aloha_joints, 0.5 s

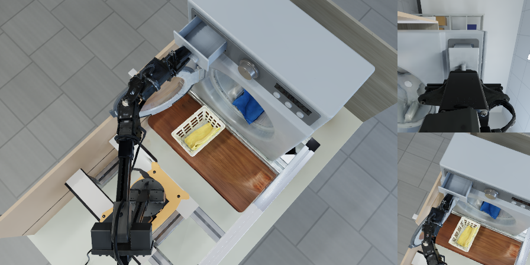R joints 43 -31 37 -100 43 13, 277 120 426, 100 3 0, 0 0 100, 7. Camera 55 -136 1061, 18 17 -97, 69 -72 0
[0.757, -0.546, 0.651, -1.749, 0.747, 0.226, 0.13]

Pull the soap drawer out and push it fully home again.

[0.622, -0.426, 0.562, -1.837, 0.633, 0.306, 0.00]
